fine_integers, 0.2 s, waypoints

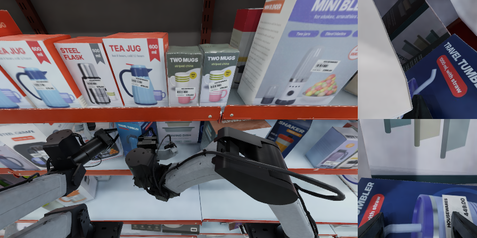R 286 127 492, 100 5 -3, -3 -2 -100, 61. L 304 263 505, 88 -46 -11, -21 -60 77, 0. Camera -76 12 883, 77 1 -64, 1 -100 -1
28632,12724,49171,-12656,11796,-11687,6078,30401,26315,50451,18291,3782,12982,0

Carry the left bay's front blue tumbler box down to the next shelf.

27204,16112,55771,-12931,10222,-9606,6068,28425,23498,55851,15697,4121,10705,0
